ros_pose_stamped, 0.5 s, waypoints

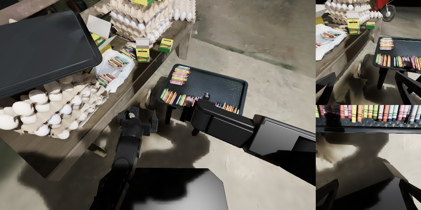R 467 -155 10, 9 -11 -99, -39 -92 7, 99. L 480 87 97, 95 -14 -27, -15 -99 0, 99. Base. Camera 219 24 596, 50 0 -86, 1 -100 1
right_pose: {position: {x: 0.4665, y: -0.1549, z: 0.0102}, orientation: {x: 0.977, y: -0.199, z: 0.055, w: 0.047}}
right_gripper: {position: 0.0990}
left_pose: {position: {x: 0.4804, y: 0.0871, z: 0.0970}, orientation: {x: 0.795, y: -0.059, z: 0.602, w: 0.044}}
left_gripper: {position: 0.0990}
base: {forward: 0.0000, left: 0.0000, turn_left: 0.000}

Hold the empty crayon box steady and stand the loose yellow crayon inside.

right_pose: {position: {x: 0.4665, y: -0.1550, z: 0.0101}, orientation: {x: 0.977, y: -0.199, z: 0.056, w: 0.047}}
left_pose: {position: {x: 0.4804, y: 0.0871, z: 0.0970}, orientation: {x: 0.796, y: -0.059, z: 0.601, w: 0.044}}
base: {forward: 0.0237, left: 0.0032, turn_left: -0.006}
